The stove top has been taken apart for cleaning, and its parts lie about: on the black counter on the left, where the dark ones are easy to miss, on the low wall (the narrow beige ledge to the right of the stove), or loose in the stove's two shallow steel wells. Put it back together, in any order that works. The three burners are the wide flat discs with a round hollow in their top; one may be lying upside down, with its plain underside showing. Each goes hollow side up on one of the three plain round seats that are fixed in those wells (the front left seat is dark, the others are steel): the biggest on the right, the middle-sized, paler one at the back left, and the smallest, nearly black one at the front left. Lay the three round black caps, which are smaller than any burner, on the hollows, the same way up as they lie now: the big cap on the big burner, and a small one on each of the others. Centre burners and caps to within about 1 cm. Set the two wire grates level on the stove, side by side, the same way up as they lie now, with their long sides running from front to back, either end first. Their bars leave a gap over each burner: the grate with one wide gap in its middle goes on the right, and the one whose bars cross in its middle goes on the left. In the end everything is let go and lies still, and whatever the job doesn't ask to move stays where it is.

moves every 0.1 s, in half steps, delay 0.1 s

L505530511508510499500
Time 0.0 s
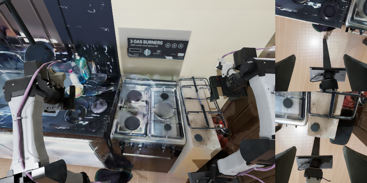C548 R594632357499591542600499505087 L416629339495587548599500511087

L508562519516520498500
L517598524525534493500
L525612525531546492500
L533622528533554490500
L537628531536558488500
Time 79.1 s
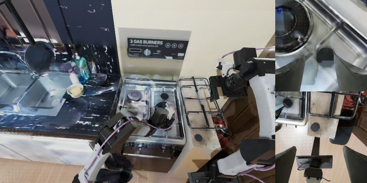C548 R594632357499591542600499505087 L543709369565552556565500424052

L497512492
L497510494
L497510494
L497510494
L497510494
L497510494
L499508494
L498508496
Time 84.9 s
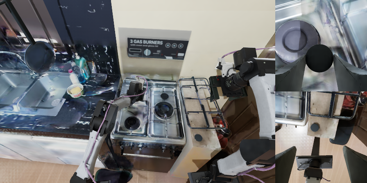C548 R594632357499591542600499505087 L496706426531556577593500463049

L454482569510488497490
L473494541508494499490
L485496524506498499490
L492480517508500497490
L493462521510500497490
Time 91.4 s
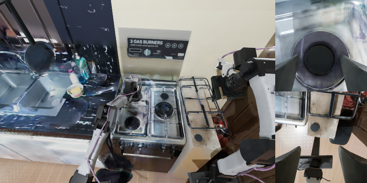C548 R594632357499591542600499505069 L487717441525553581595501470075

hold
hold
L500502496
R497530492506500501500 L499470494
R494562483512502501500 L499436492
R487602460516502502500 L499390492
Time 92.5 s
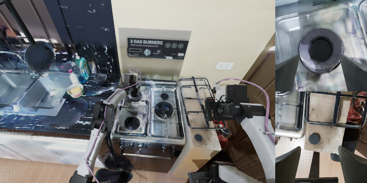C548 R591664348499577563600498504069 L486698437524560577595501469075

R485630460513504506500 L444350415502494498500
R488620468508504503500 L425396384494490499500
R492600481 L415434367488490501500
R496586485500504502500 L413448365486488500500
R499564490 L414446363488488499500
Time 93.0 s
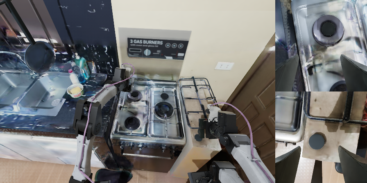C548 R588687343498572570600498504069 L471680415519565574597501474075

R499548490 L416444361488488499500
R499528494 L416444357486488498500
R498516496 L418448357486488498500
R498510496 L418454357486490498500
R498510496 L418458359488490499500
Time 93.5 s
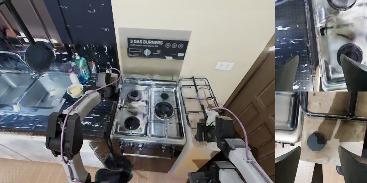C548 R588692343499572570600499503069 L455672390513573567598500481075

R498510496 L422462362488490499500
R498510496 L424466364488492501500
R498510496 L434472377490494501500
R498510496 L443478390490496501500
R498508498 L453484404492498501500
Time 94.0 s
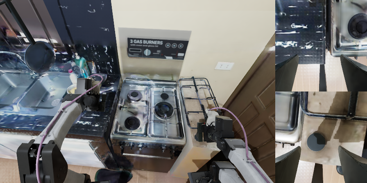C548 R588692342499572569600499503069 L436663362507581559600498491075

R500506498 L460488415492500501500
R500506498 L472498432494502501500
R500506498 L482508448
R500506498 L494512463
R500506498 L502512470
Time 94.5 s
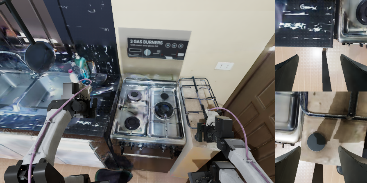C548 R588692342499572570600499503069 L429661352505583556600499492075

R500506498 L505508476
R500506498 L505506476
R500506498 L503506478
L503506478
L503506478
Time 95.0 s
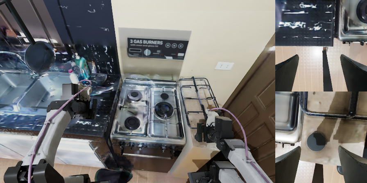C548 R588693342499572570600499503069 L429662352506583556600499491075

L503506478
L503506478
L504504484
L503502490
L503504494
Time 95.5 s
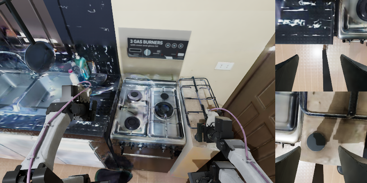C548 R588693342499572570600499502069 L430662349506583556600499491075

L502504496
L500504496
L502502496
L502502496
L500502496
L502502496
hold
L500502496
hold
hold
L502502496
L500502496
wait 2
R491522505
R484546512
R487560505
R495566493490504501500
R501552494492504501500
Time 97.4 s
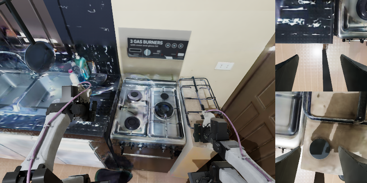C548 R586700345498570571600499504069 L430662349506583555600499491075

R500542496
R501526494
R501514492
R501510492
R501510492
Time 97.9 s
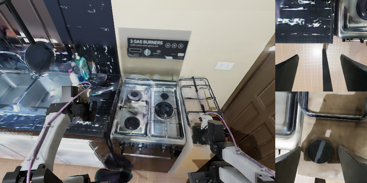C548 R586705345499571570600499503069 L430662349506583555600499491075

R501510492
R501510492
R501510492
R501508494
R501506494
R501506494
R501506494
R501506494
R501506494
R501506494
R501506494
R501506494
R501506494
R501506494
R501506494
R500504496498500500464
R500504496498500500464
R498504496498500500480
R498504496498500500491
R498504496498498500491
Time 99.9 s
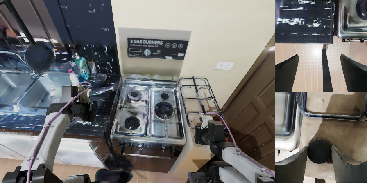C548 R586705345500571571600499502044 L430662349506583555600499491075

R496504496498498500491
R498470502506498501490
R497438508514498502490
R487392511514496502490
R477350525518494502490
R430350564524484503490
R389378586528476503490
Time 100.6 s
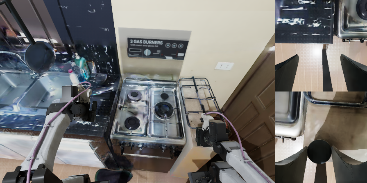C548 R582693342496573569600500507044 L430662349506583555600499491075

R362430580518472502490
R358456576512474501490
R355458584514476504490
R349454587515476506490
R343454588515472508490
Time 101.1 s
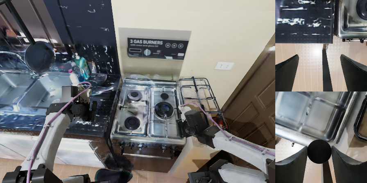C548 R553693352480574564595498532044 L430662349506583555600499491075

R337456587513470510490
R333458585513468510490
R325458582513464512490
R319460579513460512490
R315460579511458511490
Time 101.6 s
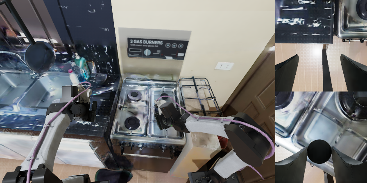C548 R523695365468575559587499549044 L430662349506583555600499491075

R316462575511456511490
R319462569511454511490
R340478558509458511490
R357494550509462511490
R395512536509470509490
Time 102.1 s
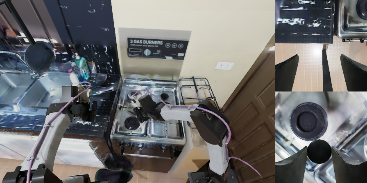C548 R494699376454574550575502566044 L430662349506583555600499491075

R424524525509476509490
R447514520511482509490
R455500519511486509490
R460480517511488509490
R464474516511490509490
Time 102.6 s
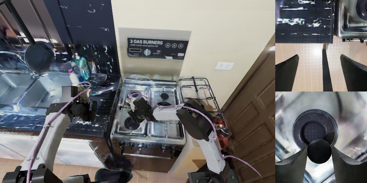C548 R489708377452574547571502570044 L430662349506583555600499491075

R464470516509490509490
R466470514509490509490
R466472512509490507490
R466472514509492507490
R466472514509492507490
R466472514509492507490
R468472514509492507490
R468472514509492507490
R470470515509492507490
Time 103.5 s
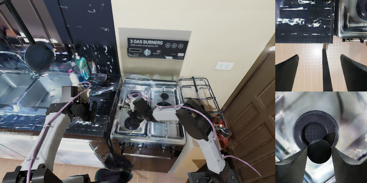C548 R488709377451574546570502571044 L430662349506583555600499491075

R470470517509492507490
R470470517509492509490
R470470517509494509490
R470470515507494509490
R472472515507494507490
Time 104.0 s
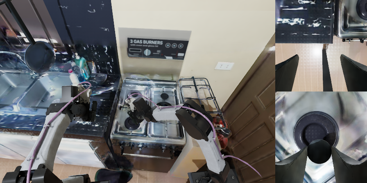C548 R488708378450573547570502572044 L430662349506583555600499491075

R472470515507494507490
R472470515507494507490
R472472515507494507490
R472472513507494507490
R472472513507494507490
R474472513507494507490
R474472513507494507490
R474472513507494507490
R474472513507494507490
R464488516505494505490
R456508515504494504490
R463530508
R476542501
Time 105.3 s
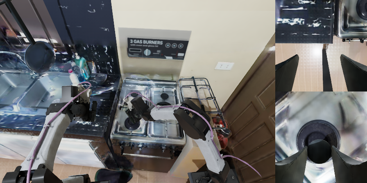C548 R483708380448571547569502573044 L430662349506583555600499491075

R486532502
R487518507
R489504507
R491498505
R491496505
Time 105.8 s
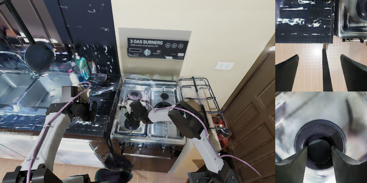C548 R482715379448572546568502573044 L430662349506583555600499491075

R491494505
R491494505
R491494505
R491494505
R491494505
R494494503
R494496501
R496496502
R498498502
